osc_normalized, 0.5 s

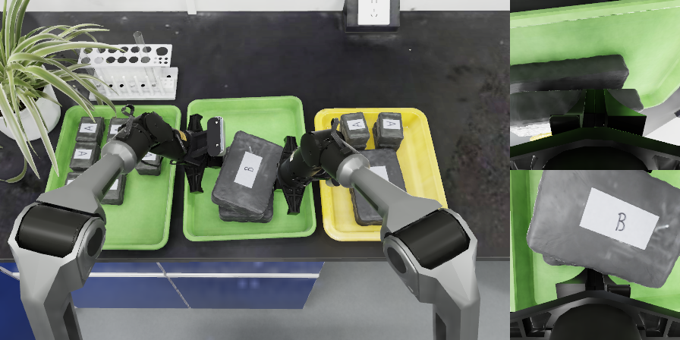R 396 -35 53, 13 30 -95, 99 3 15, 0. L 436 103 84, 23 -50 -84, 97 6 23, 0. Camera -25 6 896, 48 1 -88, 2 -100 -1

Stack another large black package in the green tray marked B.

[0.000, -0.061, -0.003, -0.010, 0.002, 0.007, 1.00, -0.009, 0.059, -0.011, 0.013, 0.011, -0.007, 1.00]
